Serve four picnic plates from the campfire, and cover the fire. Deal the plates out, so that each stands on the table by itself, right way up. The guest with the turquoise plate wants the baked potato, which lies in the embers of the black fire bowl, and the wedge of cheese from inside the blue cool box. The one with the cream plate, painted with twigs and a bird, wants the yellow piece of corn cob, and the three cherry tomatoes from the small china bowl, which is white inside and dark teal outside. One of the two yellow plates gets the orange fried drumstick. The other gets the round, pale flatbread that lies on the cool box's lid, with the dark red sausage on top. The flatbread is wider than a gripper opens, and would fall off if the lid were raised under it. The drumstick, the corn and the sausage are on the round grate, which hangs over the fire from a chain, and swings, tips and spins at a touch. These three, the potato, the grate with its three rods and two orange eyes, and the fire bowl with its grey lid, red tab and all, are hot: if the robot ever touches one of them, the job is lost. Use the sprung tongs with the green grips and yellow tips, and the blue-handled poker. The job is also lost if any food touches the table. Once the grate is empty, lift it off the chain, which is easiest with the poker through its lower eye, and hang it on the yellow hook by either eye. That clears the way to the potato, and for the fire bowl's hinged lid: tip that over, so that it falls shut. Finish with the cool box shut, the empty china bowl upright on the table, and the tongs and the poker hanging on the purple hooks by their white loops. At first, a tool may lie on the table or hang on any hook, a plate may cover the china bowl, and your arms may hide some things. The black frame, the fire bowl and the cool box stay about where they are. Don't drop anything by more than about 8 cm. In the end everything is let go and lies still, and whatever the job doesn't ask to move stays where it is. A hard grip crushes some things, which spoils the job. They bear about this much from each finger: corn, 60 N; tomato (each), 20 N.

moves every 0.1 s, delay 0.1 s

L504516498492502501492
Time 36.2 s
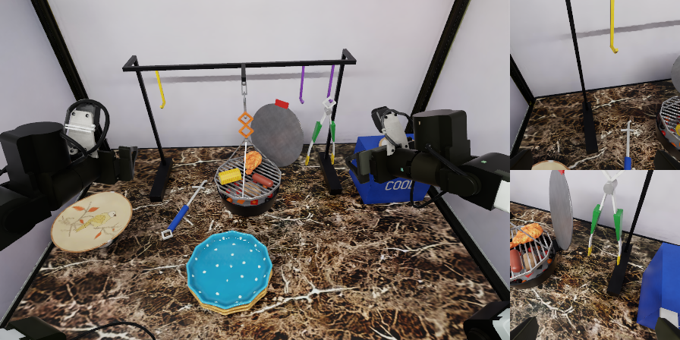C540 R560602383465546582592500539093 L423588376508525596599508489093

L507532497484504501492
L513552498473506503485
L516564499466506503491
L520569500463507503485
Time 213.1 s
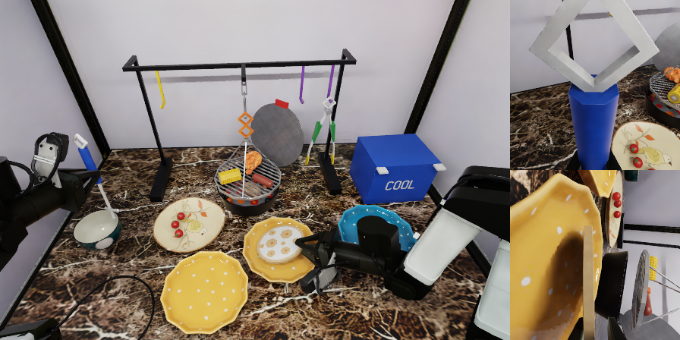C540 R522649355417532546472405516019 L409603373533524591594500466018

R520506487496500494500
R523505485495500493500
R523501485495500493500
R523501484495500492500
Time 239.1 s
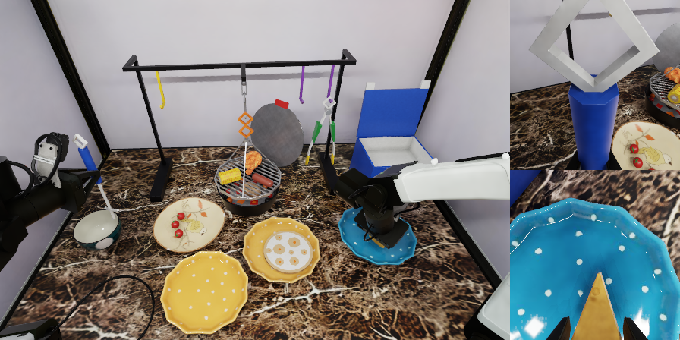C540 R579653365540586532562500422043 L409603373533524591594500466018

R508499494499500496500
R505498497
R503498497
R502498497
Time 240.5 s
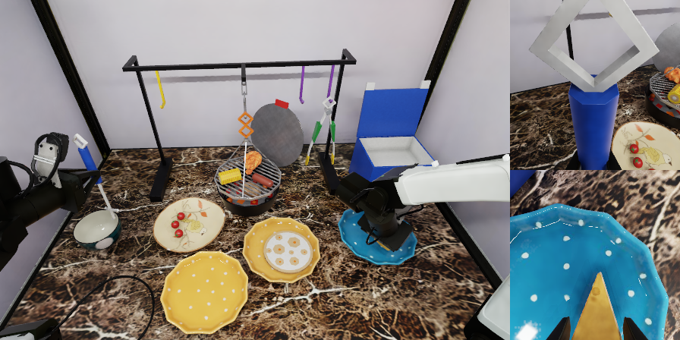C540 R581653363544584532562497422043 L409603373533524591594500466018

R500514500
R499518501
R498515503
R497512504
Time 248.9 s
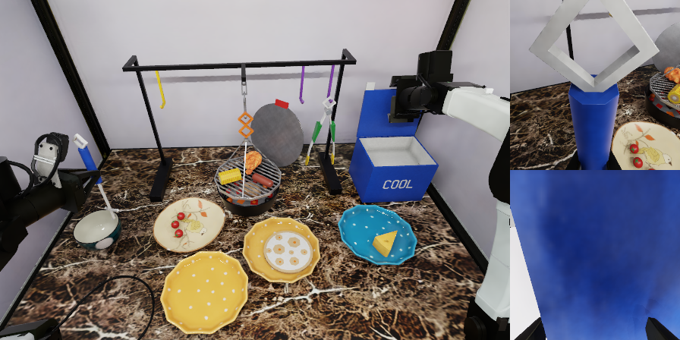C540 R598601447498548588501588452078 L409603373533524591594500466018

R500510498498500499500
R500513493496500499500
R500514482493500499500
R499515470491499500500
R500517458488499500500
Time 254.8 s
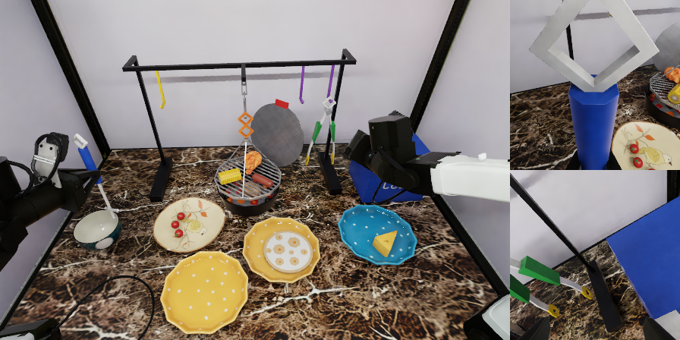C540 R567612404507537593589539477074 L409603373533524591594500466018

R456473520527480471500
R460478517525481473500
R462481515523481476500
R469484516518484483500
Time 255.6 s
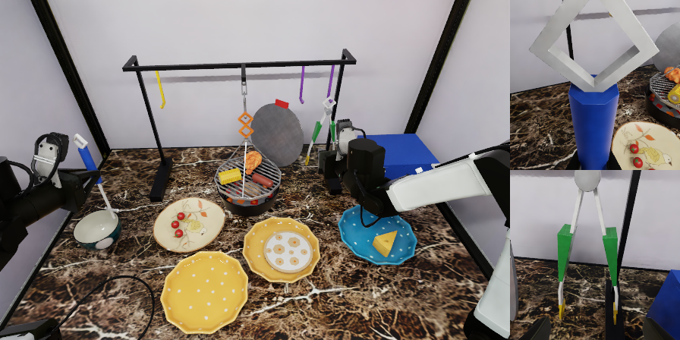C540 R551620413490518598599496511074 L409603373533524591594500466018

R493467517509499506500
R494467510509498506500
R493467508509498506500
R493468508508498506500
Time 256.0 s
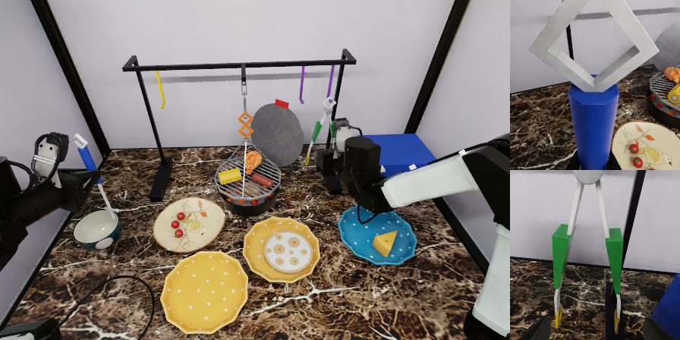C540 R550621416490518598599495511074 L409603373533524591594500466018

R493468508508498506500
R494471507507498505500
R497480504505499504500
R499490501503500503500
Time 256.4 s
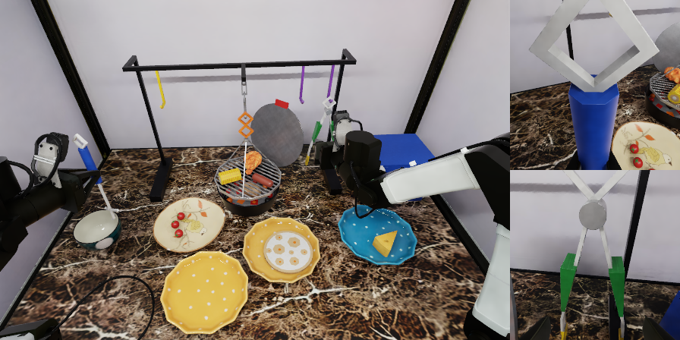C540 R549614418489512599599498512074 L409603373533524591594500466018

R500496500
R500497499
hold
hold
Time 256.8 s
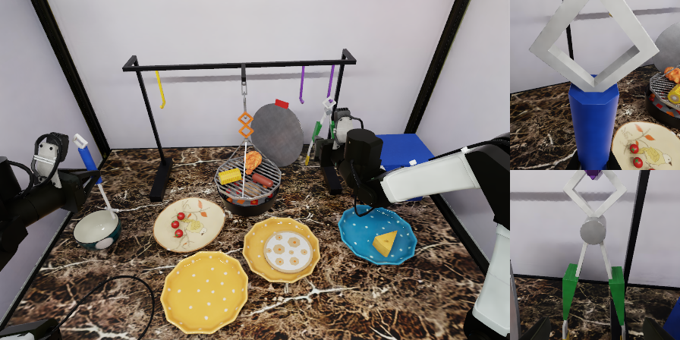C540 R549613419488510599599499512074 L409603373533524591594500466018

hold
R500500506
R499500512
R498500517
R499506520
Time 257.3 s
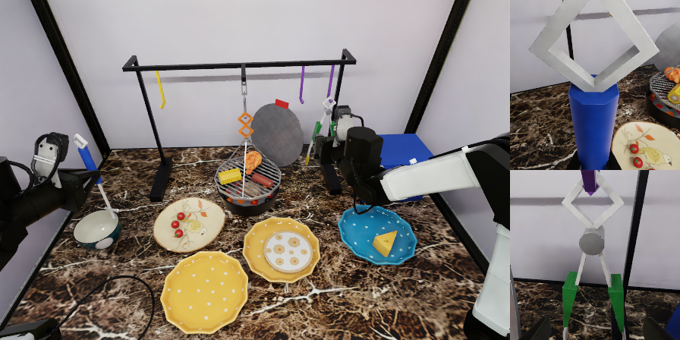C540 R549610420489508599599501511074 L409603373533524591594500466018

R498514519497499498500
R498517518496499498500
R497517517496499498500
R497517516496499498500
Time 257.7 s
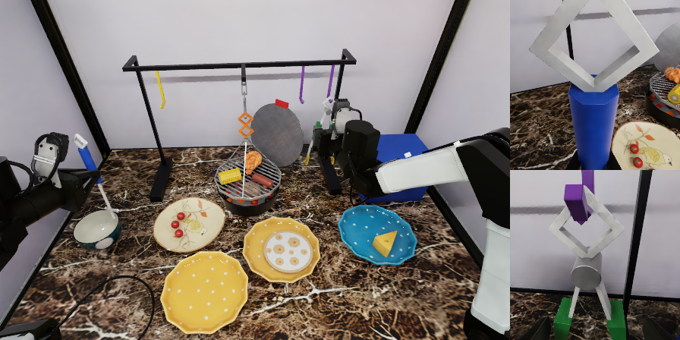C540 R548609426489506599599502511074 L409603373533524591594500466018

R498518511495499498500
R499518506495499497500
R499518503495499497500
R499517502495500497500
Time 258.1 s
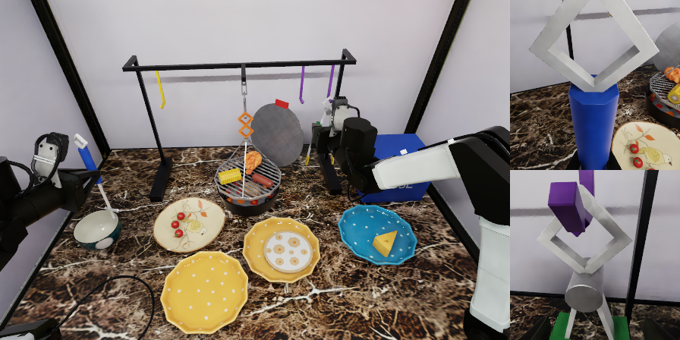C540 R548609429488505599599502512074 L409603373533524591594500466018

R499517502495500497494
R499517502495500497494
R500516502495500497488
R500512501496500498488
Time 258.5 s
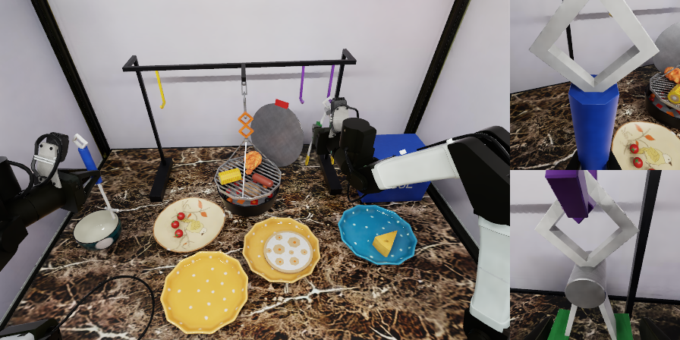C540 R548611429488508599599501512067 L409603373533524591594500466018

R500506501498500499488
R500500501500500500488
R500500500500500500488
R499499500501500500488
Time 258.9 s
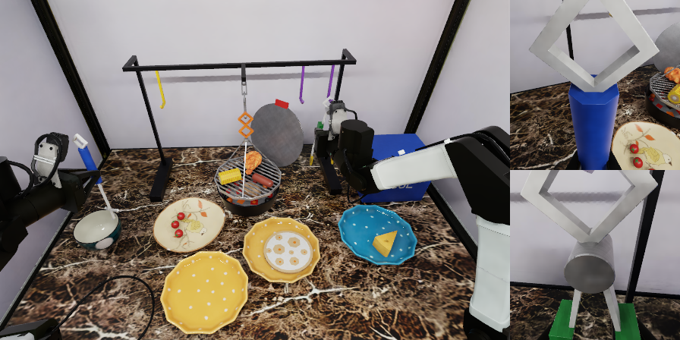C540 R548613429488511599599500512051 L409603373533524591594500466018

R499499499501500500488
R499499500501500500488
R500498500501500500488
R500498500501500500488
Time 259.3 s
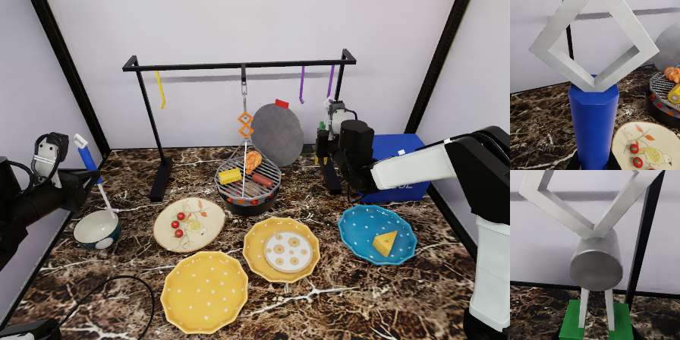C540 R548614429488511599599500512036 L409603373533524591594500466018

R500498500501500500488
R500498500501500500488
R501498500501500501494
R501498500501500500494
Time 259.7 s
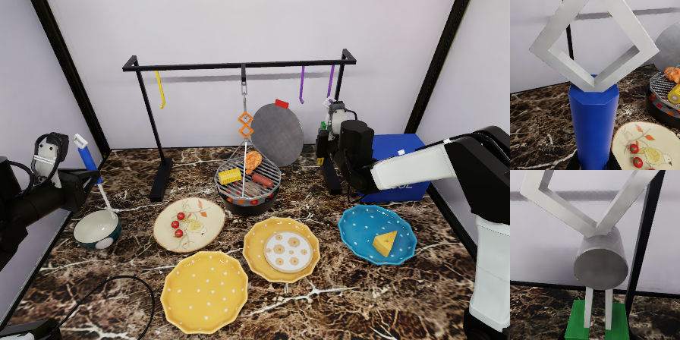C540 R548614429488511599599500512030 L409603373533524591594500466018

R500494500501500500494
R499490499501500501504
R499486499
R499482499
R499483499
R499484499
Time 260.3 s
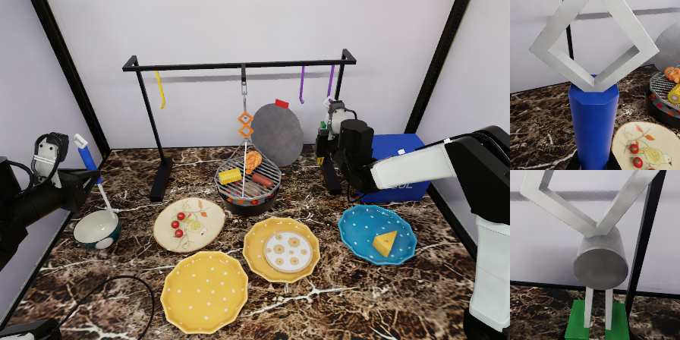C540 R548614430488511599599500512030 L409603373533524591594500466018

R500485498
R500485498
R500484494
R500483491
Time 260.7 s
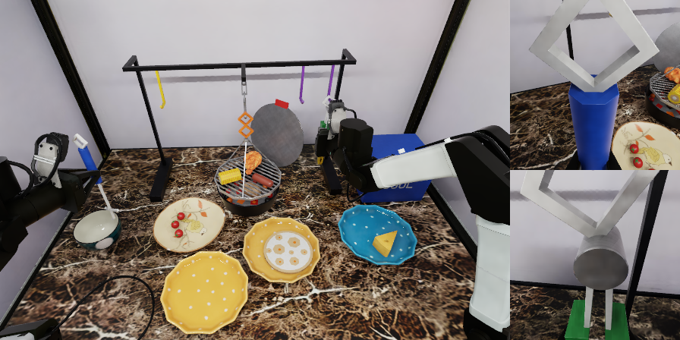C540 R548614430488512599599500512030 L409603373533524591594500466018

R501482487
R501481484
R501484481
R501491479
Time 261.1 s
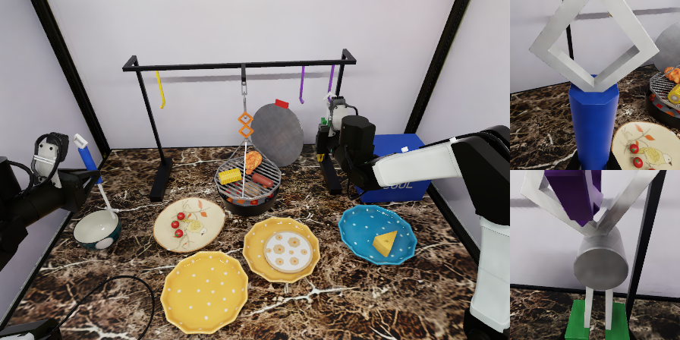C540 R547610429488510599599500513030 L409603373533524591594500466018

R503493478
R503494477
R503493479
R503494481
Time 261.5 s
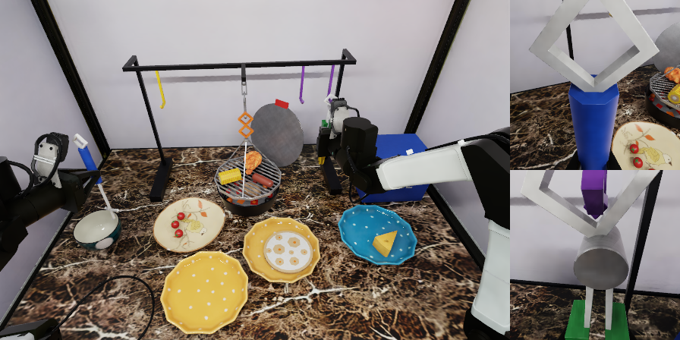C540 R547610425487511599599500513030 L409603373533524591594500466018

R503495482
R503496482
R503496482
R503495482
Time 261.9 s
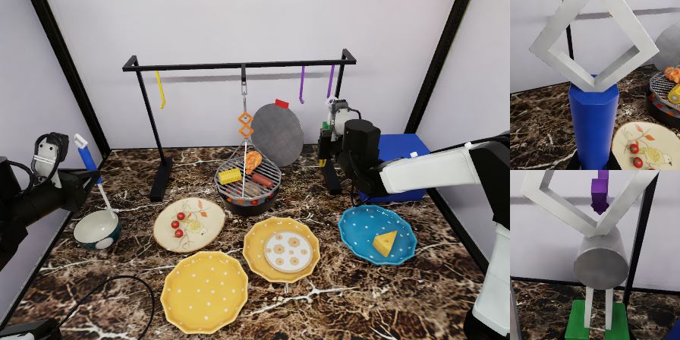C540 R547610421487512598599499513030 L409603373533524591594500466018

R504495486
R503495488
R503495491
R503496491
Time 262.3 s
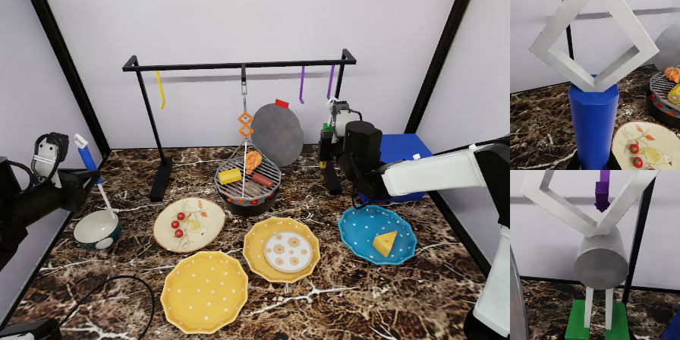C540 R547609420487512599599499513030 L409603373533524591594500466018

R503496491
R503496491
R503496493
R502495496
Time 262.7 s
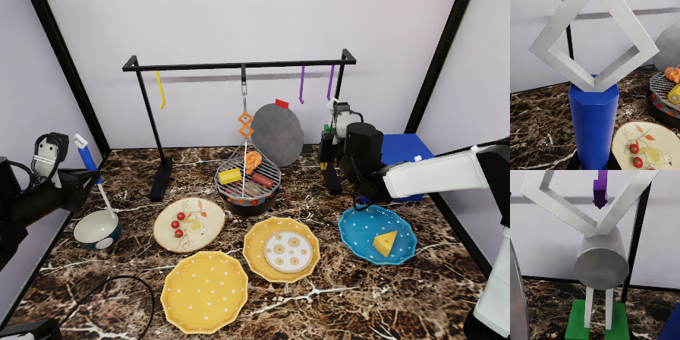C540 R548609418488511599599499512030 L409603373533524591594500466018

R501497499
hold
R500503500
R500503500
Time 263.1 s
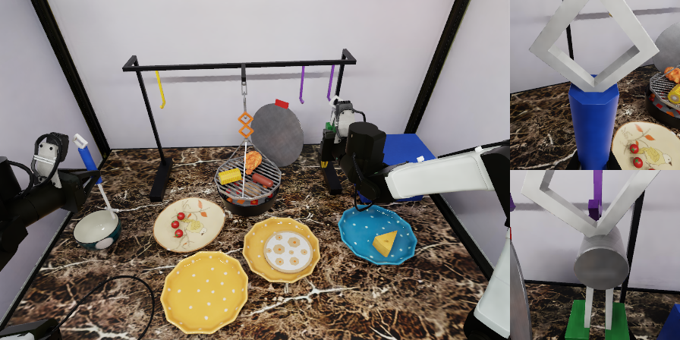C540 R548607417488509599599500512030 L409603373533524591594500466018

R499503500
R499502500
R499502500
R499502500
R500502500
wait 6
R491499490499493499500
R483498480499487498500
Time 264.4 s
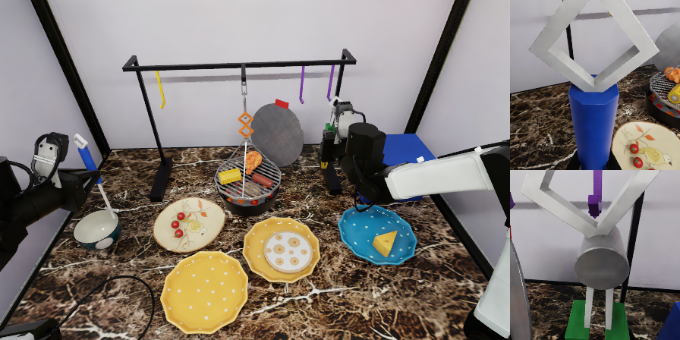C540 R548608417488510599599501512030 L409603373533524591594500466018

R472492461499478498500
R463483447500472498500
R456476439501466498500
R451473437502464498500
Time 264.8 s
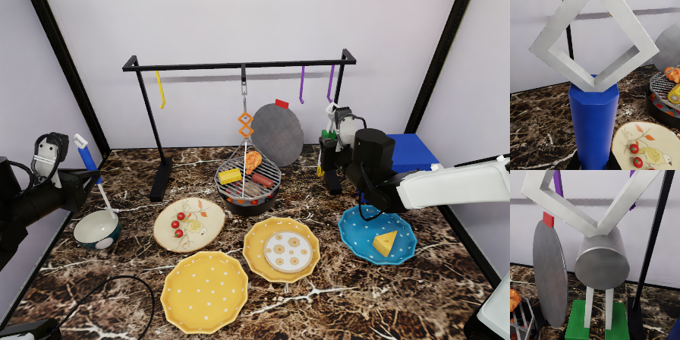C540 R542606406471510595596502529030 L409603373533524591594500466018

R448475444502462497500
R446480449501460496500
R449483464501461495514
R452480475502462496500
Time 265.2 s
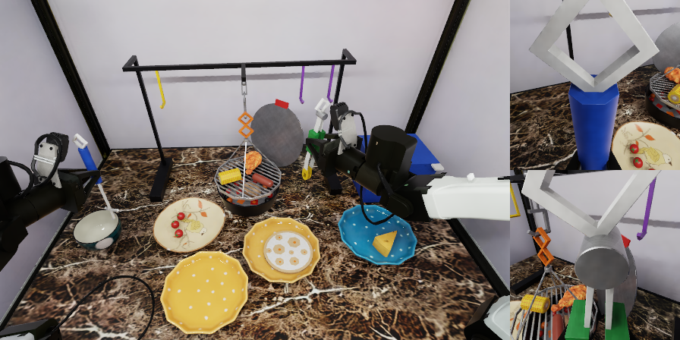C540 R529596390441506580580502559031 L409603373533524591594500466018

R458473491504469498500
R464469504507476501489
R471485516505486500494
R476499523503493499495
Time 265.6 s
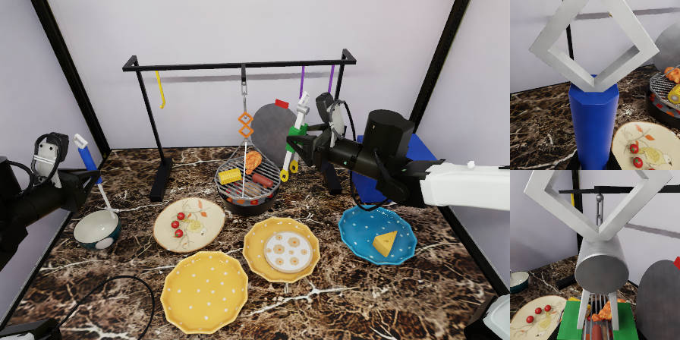C540 R517588386420503561561501580039 L409603373533524591594500466018

R477504525503498499500
R478501525504500500500
R478497524506500501505
R476496523506500502505
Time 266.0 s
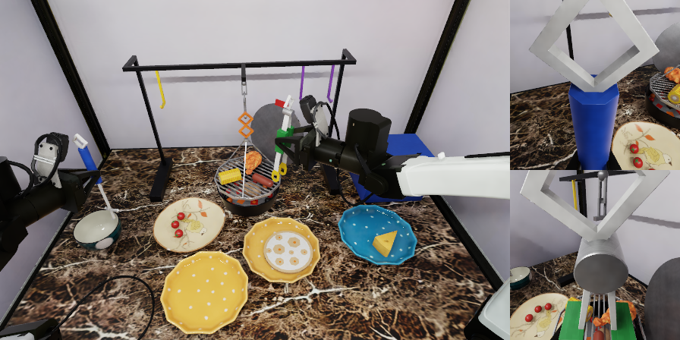C540 R511594391419507558558502581039 L409603373533524591594500466018

R475497521506499501506
R475499519505499501500
R483496514505499501500
R489491511505500501500
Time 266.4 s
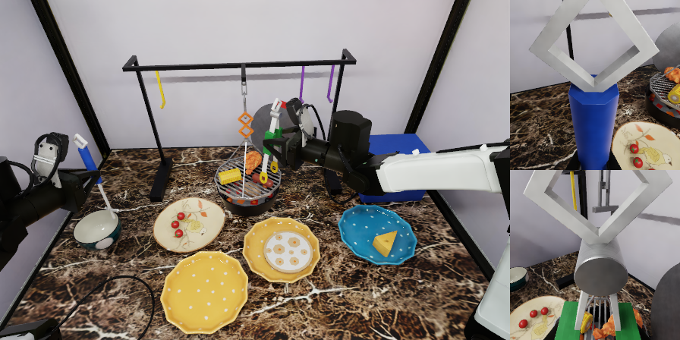C540 R505598396418507557557502582046 L409603373533524591594500466018

R494487508505500501500
R495485507506500501500
R495486507505500501500
R495487506505500501500
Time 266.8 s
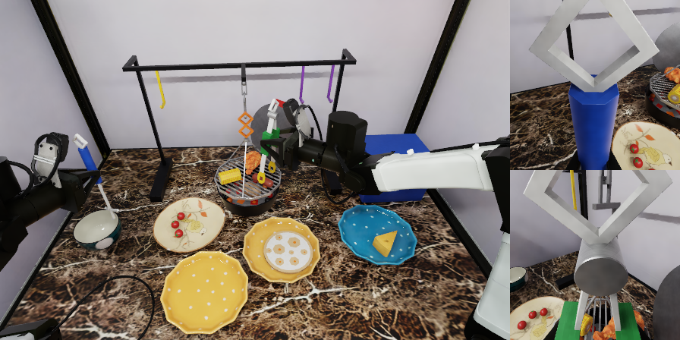C540 R504598397418507556557502582046 L409603373533524591594500466018

R496489506504500501500
R497496504
R498501502
R499502501
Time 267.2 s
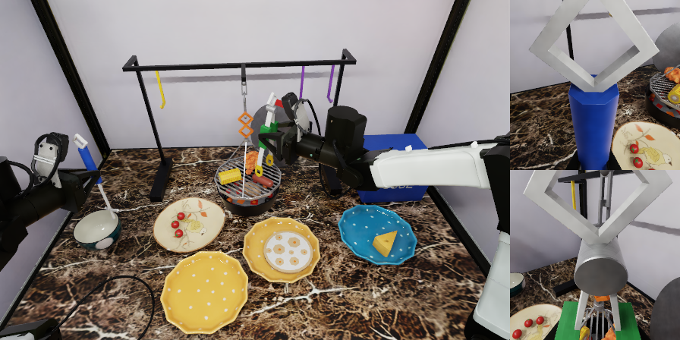C540 R503595398418504557557500582046 L409603373533524591594500466018

hold
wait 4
R500507499
R499514499
R499518499
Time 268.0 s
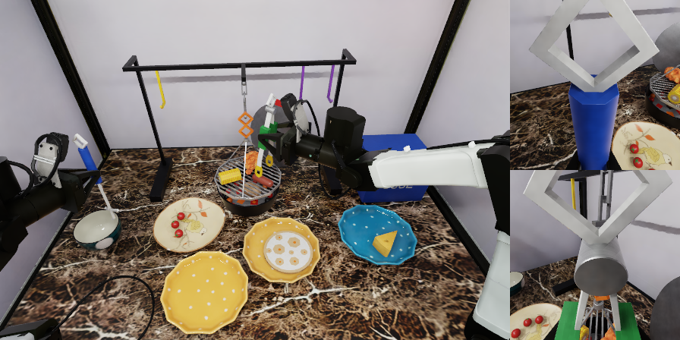C540 R503595398418504557557499582046 L409603373533524591594500466018

R499525500
R500529499497501499500
R501533498496501499500
R502534498496501498500
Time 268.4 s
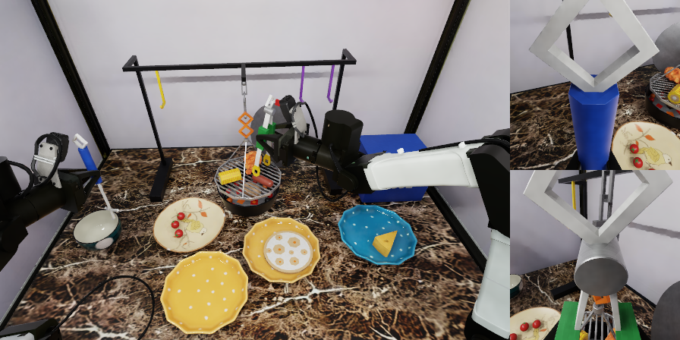C540 R502597399418501557557498582046 L409603373533524591594500466018

R502534498496500498500
R502529498496500498500
R503524497496500498500
R504520496497500499500
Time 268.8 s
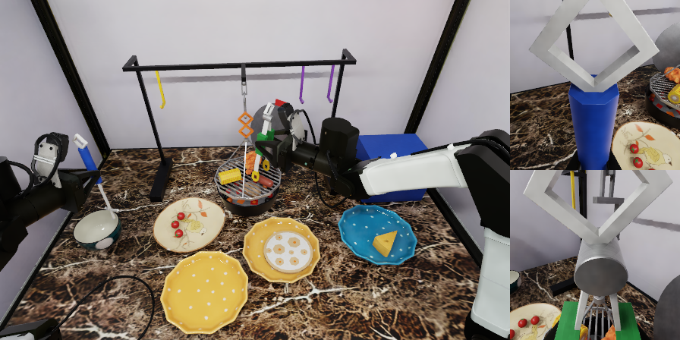C540 R501601399418502557557498582046 L409603373533524591594500466018

R504518496497500499500
R504519496496500498500
R503520497496500498500
R503518497496500498495
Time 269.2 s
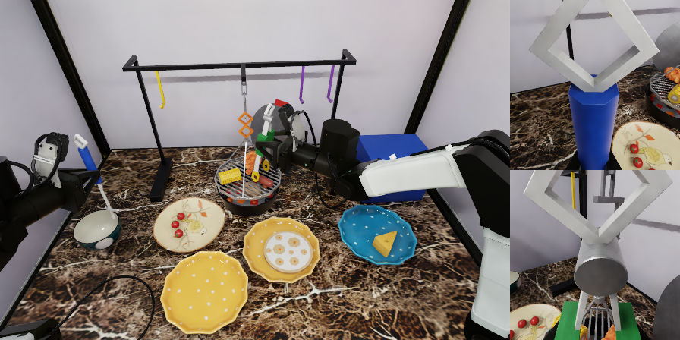C540 R501602399418501557557498582046 L409603373533524591594500466018

R502512498497500499495
R501506500498500500495
R500501500499500500493
R500499500499500501495
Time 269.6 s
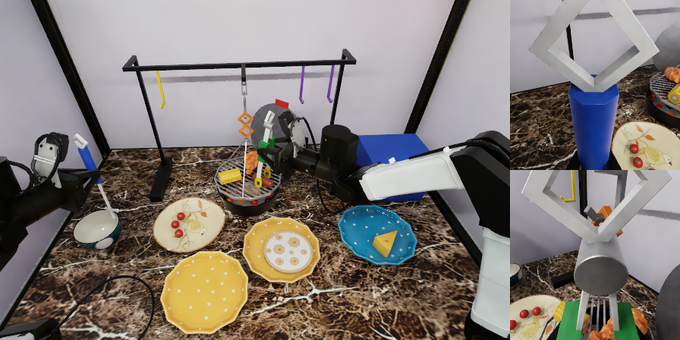C540 R502606398418504557557499582041 L409603373533524591594500466018

R500499500500500500493
R500499500500500500493
R500499500500500500495
R500499501500500500493
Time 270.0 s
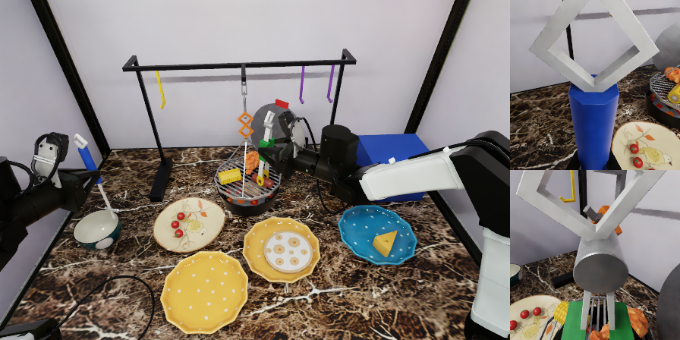C540 R502606398418504557557500582035 L409603373533524591594500466018

R500499500500500500495
R500499500500500500495
R501495500500500500507
R501490500
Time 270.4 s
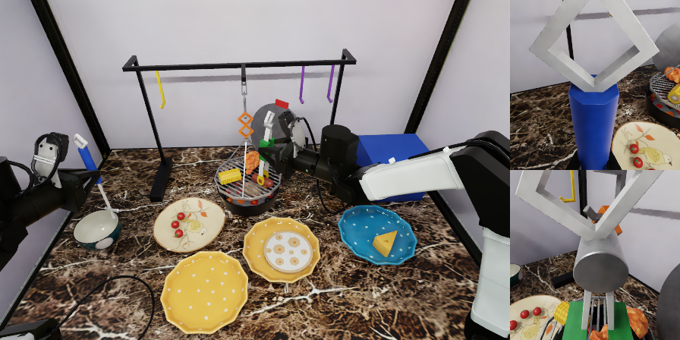C540 R502606398418504557557500582033 L409603373533524591594500466018

R501486499
R502481499
R503474498
R504467497
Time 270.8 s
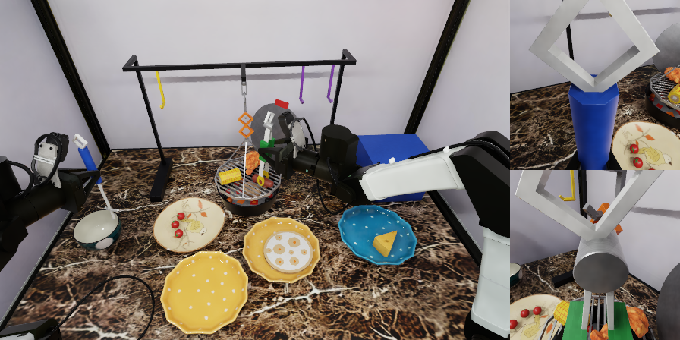C540 R502606398418505557557500582033 L409603373533524591594500466018

R508459494
R511453492
R520452485503500502500
R527455480504500503500
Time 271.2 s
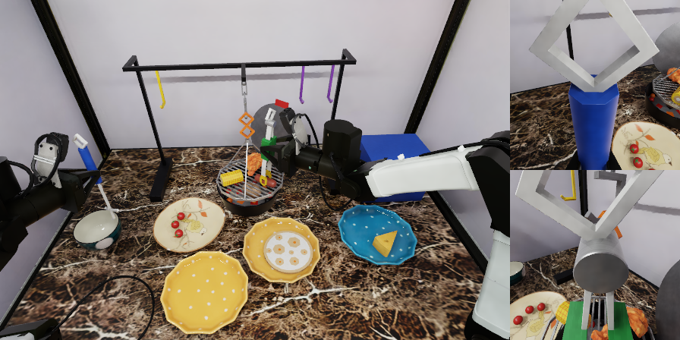C540 R504603396418508556557501582033 L409603373533524591594500466018

R524466482503500502500
R526482482
R522493484
R521500483
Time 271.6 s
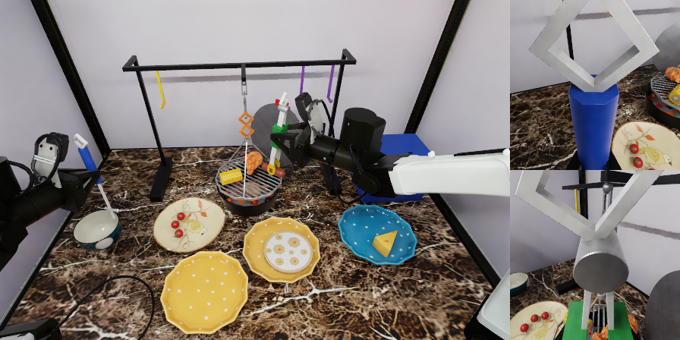C540 R510592392418503558558500582033 L409603373533524591594500466018

R520496484
R515490488
R513490489
R511492490
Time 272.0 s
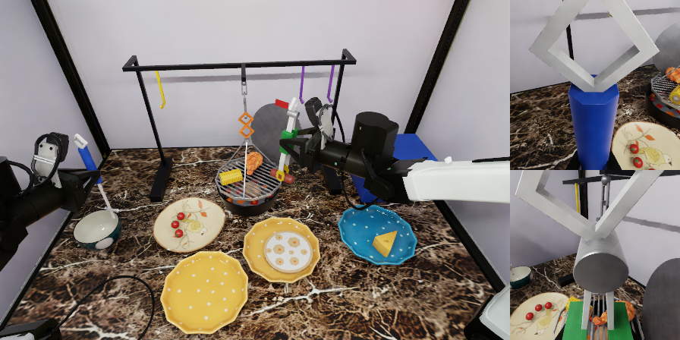C540 R514593388418505558558500582033 L409603373533524591594500466018

R512495490
R512494490
R513492490
R512492490
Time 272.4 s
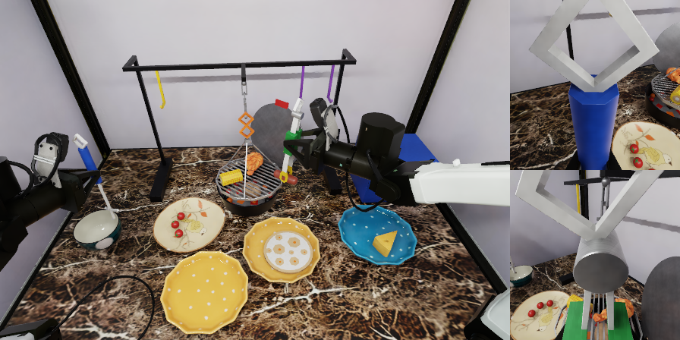C540 R517593387418505558558500582033 L409603373533524591594500466018

R510493491
R508494493
R506496495
R505497496
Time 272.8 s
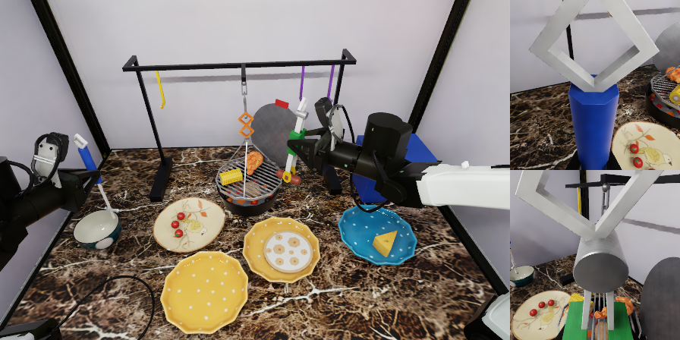C540 R518592385418504557558500582033 L409603373533524591594500466018

R505497496
R505496496
R504496497
R503496498
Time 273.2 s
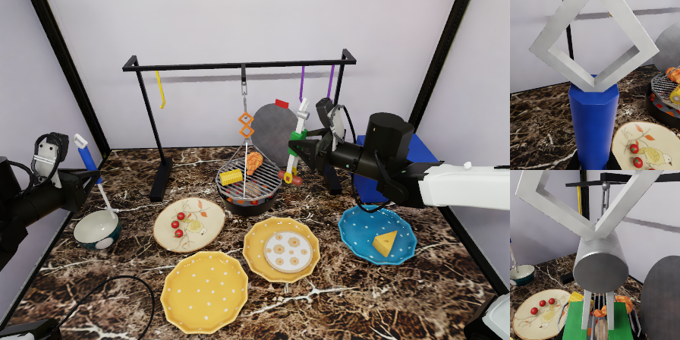C540 R519591385418505557557500582033 L409603373533524591594500466018

R501499499
hold
hold
hold
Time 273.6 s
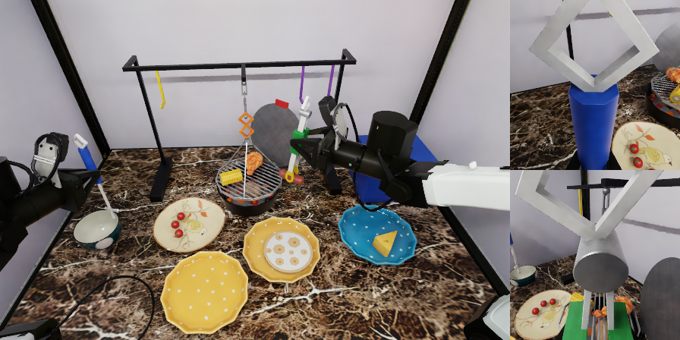C540 R520591384418504557557500582033 L409603373533524591594500466018

hold
R497504490502495500500
R494508480504489500500
R491518466504484499500
R490520456506480500500
R490521451507479501500
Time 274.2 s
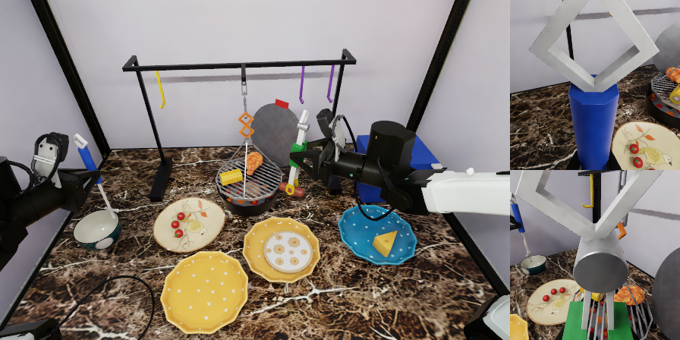C540 R519598379414509550550502587033 L409603373533524591594500466018

R490522449507478501500
R488520453507480502500
R488519457507482502500
R490518471507488503500
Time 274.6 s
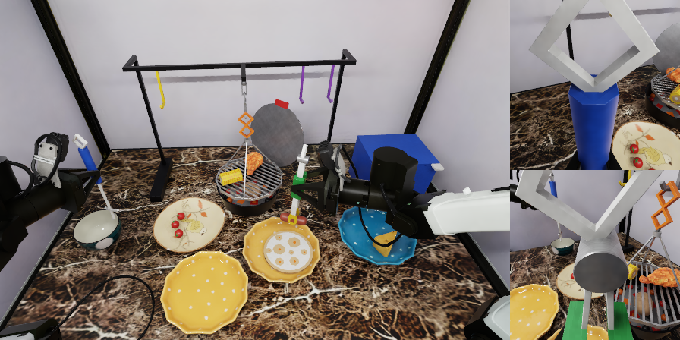C540 R518610366406511533534502594033 L409603373533524591594500466018

R492522483507492503500
R494530493503496501500
R495537497500498499500
R495524497
